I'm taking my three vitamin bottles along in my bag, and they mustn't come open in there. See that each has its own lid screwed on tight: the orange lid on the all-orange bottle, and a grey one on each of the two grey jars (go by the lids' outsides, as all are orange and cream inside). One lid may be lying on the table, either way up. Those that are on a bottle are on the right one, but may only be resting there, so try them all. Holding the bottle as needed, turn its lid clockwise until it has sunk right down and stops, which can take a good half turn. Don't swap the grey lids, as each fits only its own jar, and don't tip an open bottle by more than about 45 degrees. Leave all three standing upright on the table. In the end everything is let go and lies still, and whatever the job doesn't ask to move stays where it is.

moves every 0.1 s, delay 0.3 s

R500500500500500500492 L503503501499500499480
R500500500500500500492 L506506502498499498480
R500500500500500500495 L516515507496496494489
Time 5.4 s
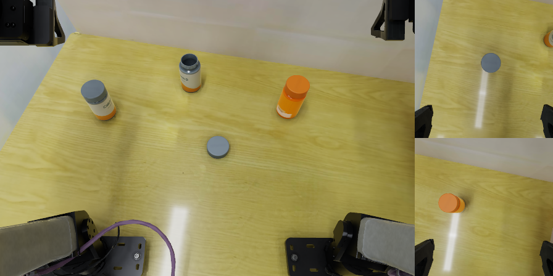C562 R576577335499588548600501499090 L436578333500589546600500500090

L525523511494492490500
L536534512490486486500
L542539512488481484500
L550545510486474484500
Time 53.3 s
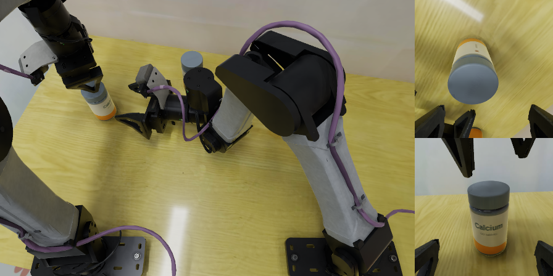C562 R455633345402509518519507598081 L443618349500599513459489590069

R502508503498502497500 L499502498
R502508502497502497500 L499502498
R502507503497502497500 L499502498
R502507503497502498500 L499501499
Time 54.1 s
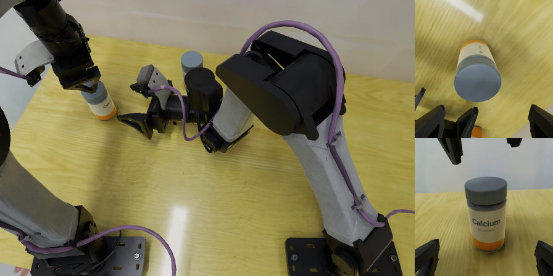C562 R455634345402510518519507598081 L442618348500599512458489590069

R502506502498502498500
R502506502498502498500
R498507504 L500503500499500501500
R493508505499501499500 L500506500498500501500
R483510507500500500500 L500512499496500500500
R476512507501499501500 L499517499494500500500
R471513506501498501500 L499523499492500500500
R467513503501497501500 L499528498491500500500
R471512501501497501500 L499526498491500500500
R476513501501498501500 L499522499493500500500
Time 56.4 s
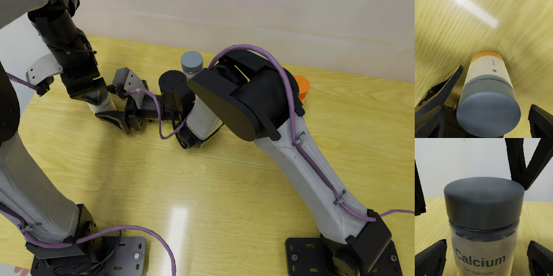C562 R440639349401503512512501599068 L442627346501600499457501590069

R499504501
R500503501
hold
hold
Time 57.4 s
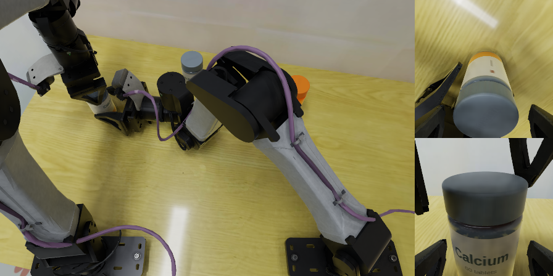C562 R440640349401505514514502599067 L442628347501600500457500590069

R500498499500499500460 L500500500500500500486
R500498499500500500460 L501500499500500500495
R500498499500500500460 L500500499500500500495
L500500499500500500495
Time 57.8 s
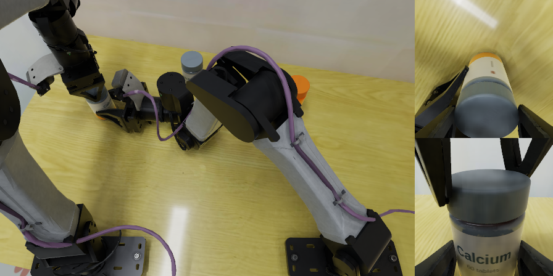C562 R440641349401505514514503599050 L442628347501600500457500590049

R500498499 L500501499500503500505
R500498500 L501502498499506500500
R500498500 L501503498499517500500
L501504497499527500500
L500504497499542500500
L501504497499553501500
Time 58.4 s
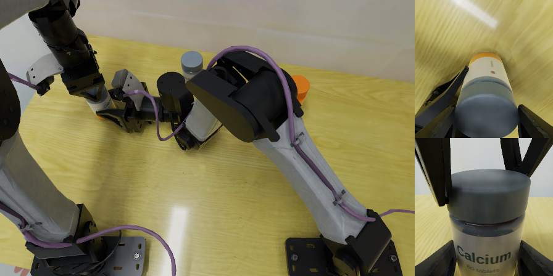C562 R440641349401505514514503599050 L442628347501600500459500591049

L501504497499561501500
L501504497498565501500
L500503497498567501500
L500503497498569501500
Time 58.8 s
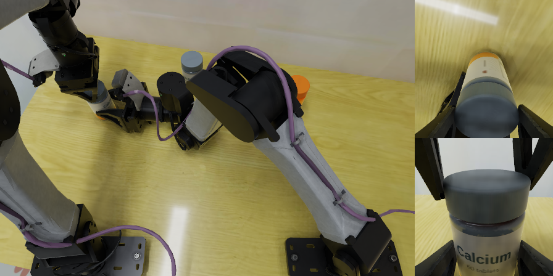C562 R440641349401505514514503599050 L442628347501600500493500600049

R500500500 L500500500500500500500
L500500500500500500500
L500500500500494500500
hold
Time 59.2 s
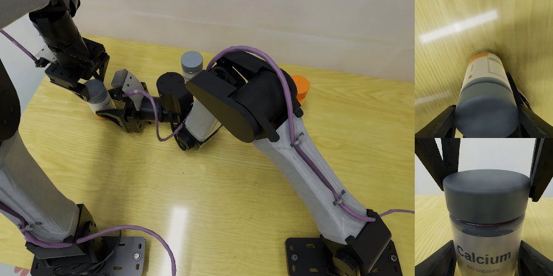C562 R439641349401505514514503599050 L441628346500600500544499590049

hold
L500500499499499500514
L500500498
L500500497
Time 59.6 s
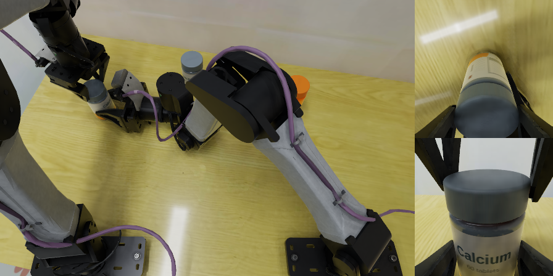C562 R439641349401505514514503599050 L441628346500600500543499590049

L500500497499500500490
L500500498499500500460
L500499498499500500460
L500499498499500500460
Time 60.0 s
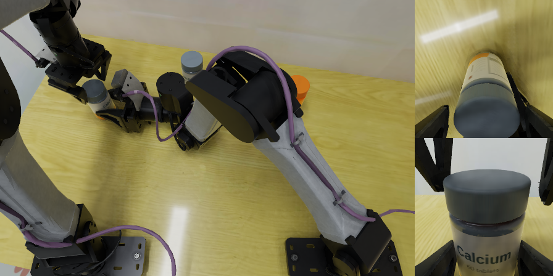C562 R439641349401505514514503599050 L441628346500600500542500591060

L500499498499500500460
L500499498499500500460
L500500497499503500490
L500501497498506500490
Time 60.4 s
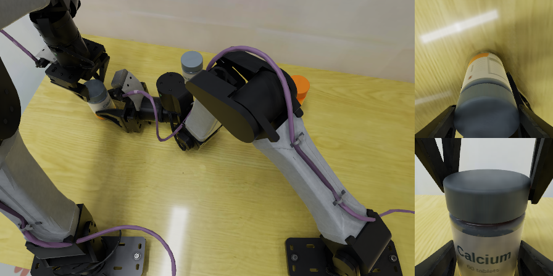C562 R439641349401505514514503599050 L441628346500600500542500591049

L501502496498513500490
L501502496498519500490
L500502496498525500490
L500502496498528500490
L500502496498530500490
L500500500500500500490
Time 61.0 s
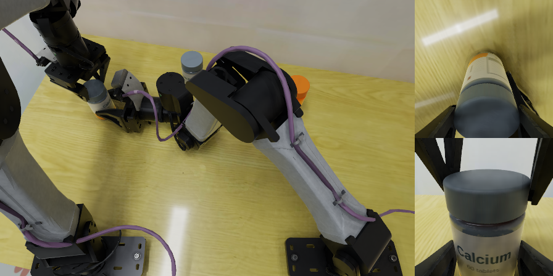C562 R439641349401505514514503599050 L441628346500600500550500587049

R500500497 L500500500500500500490
R500500496
R500500497
R500500497
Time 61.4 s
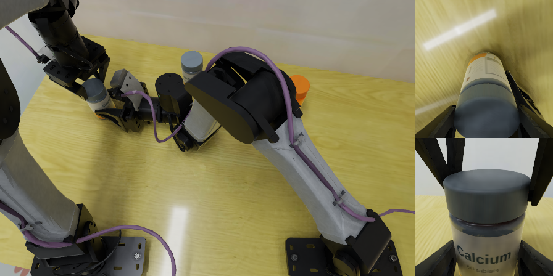C562 R439641349401505516516502599050 L440628347501600501552499586049

R500500497
R500500497 L501500500500501500514
R500500497 L501500501500500500508
R500500497500499500533 L501495500502500500508
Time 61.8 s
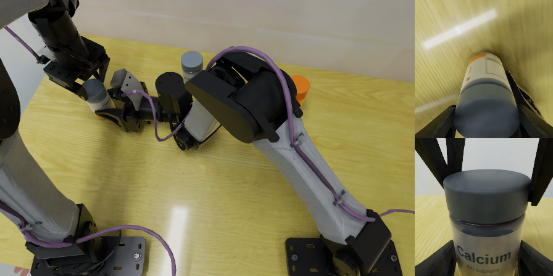C562 R439641349401505515515503599050 L440628347501600501551499586049

R501500500500501500533 L501491500503500500500
R501500502500502500528 L503481506510500499500
R501499503 L506471512516500498500
R506497504500504500500 L513462516522502494524
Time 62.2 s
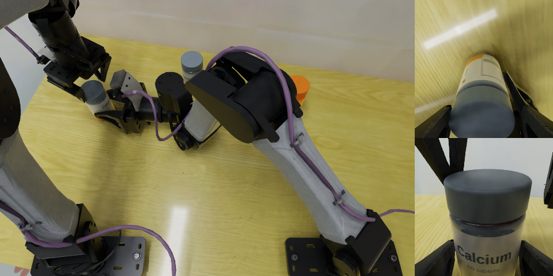C562 R439641348401506512512503599067 L440628347501600500551499586057

R511495505500505500500 L521457519526504490524
R521491503498506499500 L531461519527507485514
R530483504498507499500 L538465519528509482500
R544486502494510495500 L545470520529513479500
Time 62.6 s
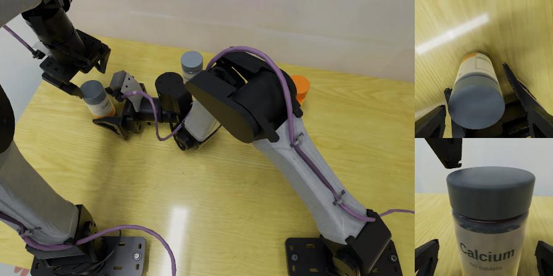C562 R439642347401506511512504599081 L441623348502599511552490585074

R551489500492511491500 L549472521531516477500
R557490499496512485488 L553475521532521476500
R558490502501512480488 L556475522534524476500
R561488505510511475493 L558478520535527477500
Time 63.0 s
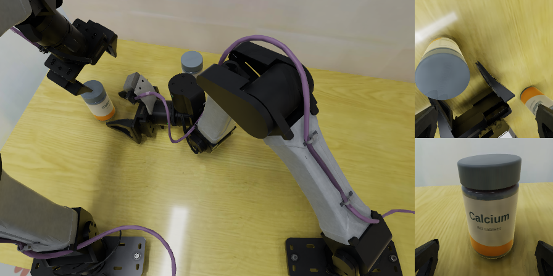C562 R452642344402515515517511598081 L452617350520593532554462575081

R565490507516509470500 L560479518537529478500
R570493510520507466500 L561479514539532479500
R575496511520506463500 L561478511541534481500
R580500514519506461500 L561477507544536483500
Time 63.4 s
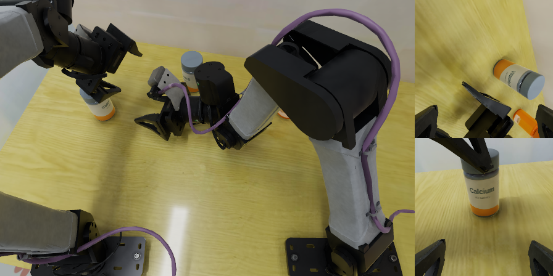C562 R467636343407530522525507596070 L464619351543580542556440557081

R583504513517505459500 L562479504546537485500
R585507511512503456500 L563485498547538487500
R585507509509502455500 L562487494548538489500
R582500506506498454500 L563486491551537491500
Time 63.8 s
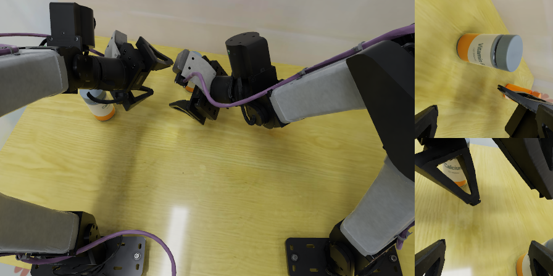C562 R488627349420548536530479593070 L480623350567559544556420521081

R580496501503495454500 L563485489554536492500
R577495493498490454500 L563484490558534492500
R574496486493486454500 L561483492560531492500
R571495479489481455500 L557482499562524492500
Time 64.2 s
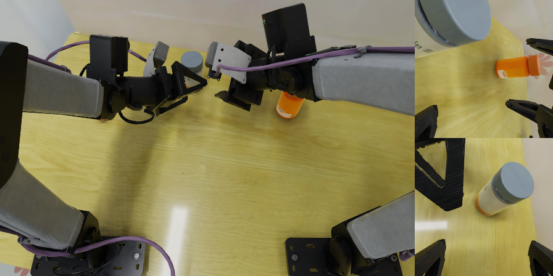C562 R515623355446572544519459589070 L501631345587540530548417471081

R568495473486478455500 L553480505563519492500
R563500470481474458500 L548476513562514491500
R560506468478471460500 L543474520561509490500
R552510471477471466500 L535474520555506490500
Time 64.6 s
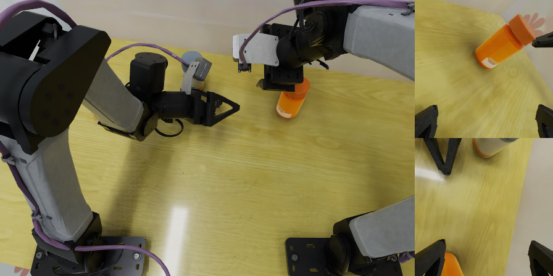C562 R531617356468586539495458591070 L516637342594529519534434433081

R545511474478472471500 L529478517548504490500
R529510485485477480500 L519483510534504493500
R516507495493482488500 L513487504522504495500
R511504498497489492500 L507485501514504496500
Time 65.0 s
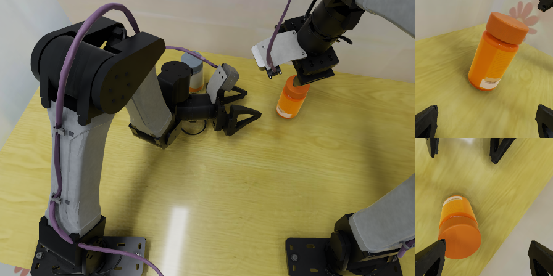C562 R545616352490597521463477590070 L529639346597517519523470408081

R509502498498493494500 L506484500511503496500
R509501498498496494500 L505484500510503496500
R510502497498497495500 L505485500509503496500
R510502497498498495500 L505485499508503496500
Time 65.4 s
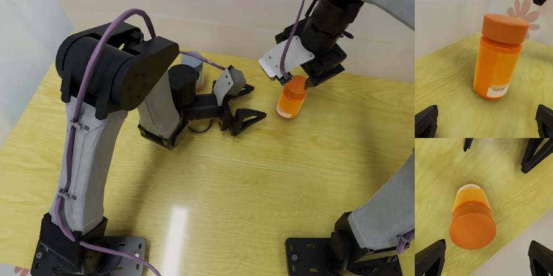C562 R548618351495599513448487584070 L531640348597513520522484404081

R510502497498498495500 L505485500508503495500
R509502496498499495500 L505485499507503495500
R509502496498499495500 L505484499507503495500
R509502496498499495500 L505484499507503495500
